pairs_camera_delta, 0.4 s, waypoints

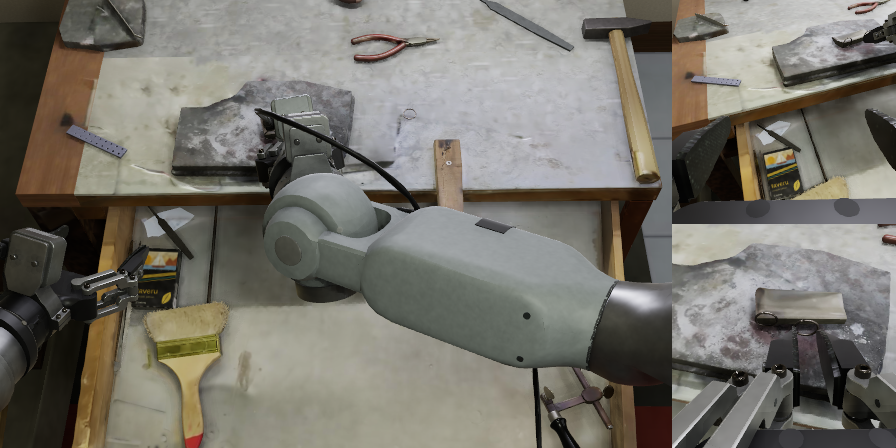R -47 -98 1023, -9 -32 94, 99 -16 4, 17. L -233 17 882, 27 -45 85, 96 21 -19, 84. Camera 859, -5 -52 -85

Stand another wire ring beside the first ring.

R: position x=-3 y=-2 z=-2 rotation rx=+0.2 ry=-0.2 rz=-0.2 grip=-4 | L: position x=+0 y=+0 z=+0 grip=+1
